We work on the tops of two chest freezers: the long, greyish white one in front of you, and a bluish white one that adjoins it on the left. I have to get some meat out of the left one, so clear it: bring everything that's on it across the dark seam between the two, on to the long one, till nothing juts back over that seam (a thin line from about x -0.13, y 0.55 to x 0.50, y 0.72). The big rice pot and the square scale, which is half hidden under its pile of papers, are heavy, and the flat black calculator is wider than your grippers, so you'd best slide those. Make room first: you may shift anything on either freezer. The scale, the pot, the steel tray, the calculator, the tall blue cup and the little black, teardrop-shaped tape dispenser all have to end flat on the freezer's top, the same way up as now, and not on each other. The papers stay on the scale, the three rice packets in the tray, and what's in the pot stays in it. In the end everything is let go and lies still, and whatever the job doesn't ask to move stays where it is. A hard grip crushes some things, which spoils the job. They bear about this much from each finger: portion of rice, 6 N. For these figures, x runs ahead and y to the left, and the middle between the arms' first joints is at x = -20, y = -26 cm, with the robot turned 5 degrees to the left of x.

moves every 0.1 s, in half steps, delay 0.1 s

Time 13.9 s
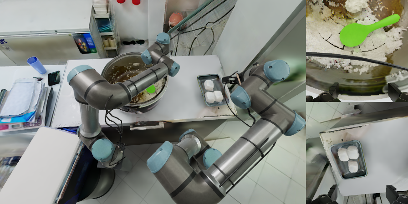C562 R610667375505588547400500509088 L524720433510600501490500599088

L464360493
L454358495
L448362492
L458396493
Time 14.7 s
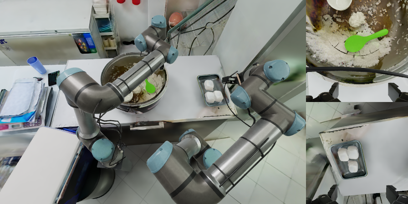C562 R610667375505588547400500509088 L516695432510599501490500599088

L500500500
L502506500
L502506500
L504508500
L504508500
L504508502
L506508502
L504508500
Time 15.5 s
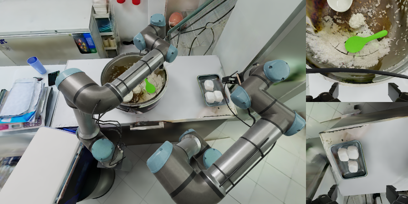C562 R610667375505588547400500509088 L516694432510599501490500599088

L504510500
L502508500
L502506500
hold
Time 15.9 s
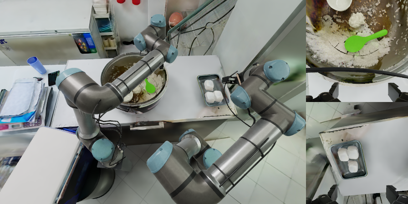C562 R610667375505588547400500509088 L516695432510599501490500599088

hold
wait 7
L493498510500496500500
L473502538502488498500
L440510584504474496500
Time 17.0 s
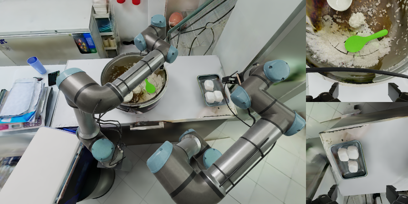C562 R610667375505588547400500509088 L516695432510599501489500599088

L396520637509456493500
L342530691513436491500
L362526662511446491500
L309532692515432489500
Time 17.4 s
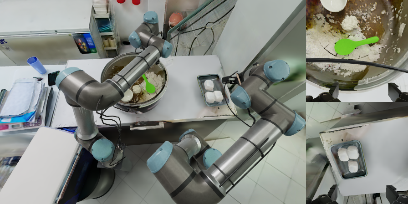C562 R610667375505588547400500509088 L503697449512599507470497595088

L351526643511450493500
L284534677515434491500
L328528634511448493500
L247536668517428491500
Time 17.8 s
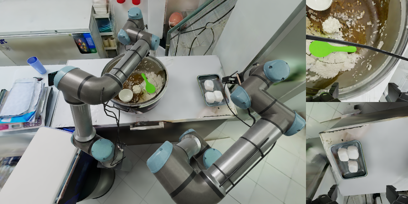C562 R610667375505588547400500509088 L479701471513598517446493584088

L296530627513444493500
L206540655517424489500
L265532615515442493500
L168544630519422489500
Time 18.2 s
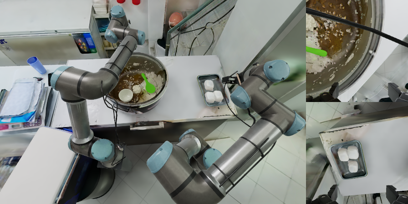C562 R610667375505588547400500509088 L453704486511596525427491568088

L236534595515440493500
L299528565510454495500
L214538567517438493500
L274530547512452495500
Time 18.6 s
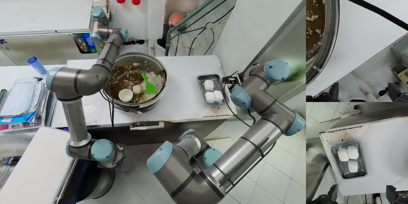C562 R610667375505588547400500509088 L423708497507594533412490547088

L150544546519428493500
L217536531516442495500
L282528518512456495500
L199538500516440495500
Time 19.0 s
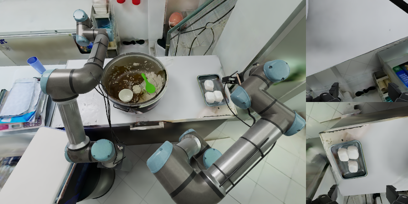C562 R610667375505588547400500509088 L385712503500591541403490521088

L264532495512454495500
L151546468521432493500
L221538469516446495500
L287530472512458497500
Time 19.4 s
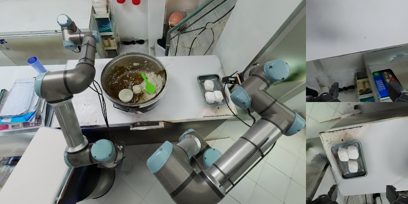C562 R610667375505588547400500509088 L350716501491588546400492497088

L222538441516446497500
L283530450512458499500
L194540409518442497500
L259534422514454497500
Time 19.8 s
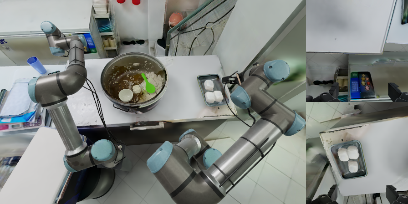C562 R610667375505588547400500509088 L325719496484586549402493480088

L206540386518444497500
L276532407514456499500
L246538379516450499500
L310530406512462499500
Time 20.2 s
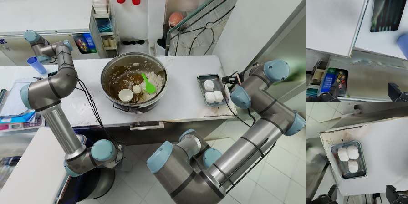C562 R610667375505588547400500509088 L290723483473582550410496458088

L296532387514460499500
L310530386514462499500
L339528400512468501500
L385520425508476501500
